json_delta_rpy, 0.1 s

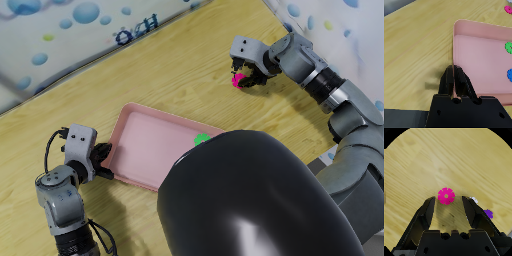R 313 -225 33, 32 29 -90, 67 -74 1, 52. L 299 144 37, 41 -57 -71, -71 -69 15, 3. Camera 78 43 703, 25 -13 -96, -46 -89 0

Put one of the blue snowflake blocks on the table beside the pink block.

{"right": {"position": {"x": -19.0, "y": 23.2, "z": 10.1}, "rotation": {"roll": 4.2, "pitch": -3.3, "yaw": 3.0}, "grip": 0.72}, "left": {"grip": 0.00}}
